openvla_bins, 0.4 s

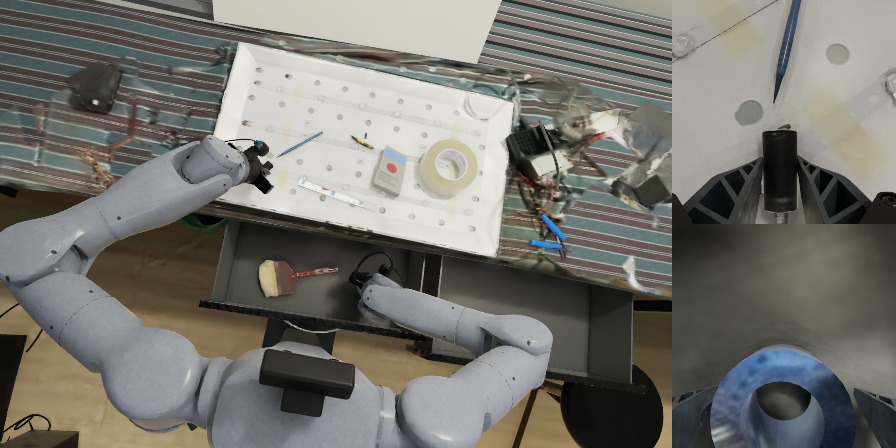R 100 176 1216, 0 2 100, 87 49 -1, 78. L -180 -131 1019, 23 -12 97, 70 71 -7, 19. Camera 1015, 8 -18 -98

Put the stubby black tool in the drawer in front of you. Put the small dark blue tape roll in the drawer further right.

128 129 129 128 128 128 79 127 128 114 128 128 128 0
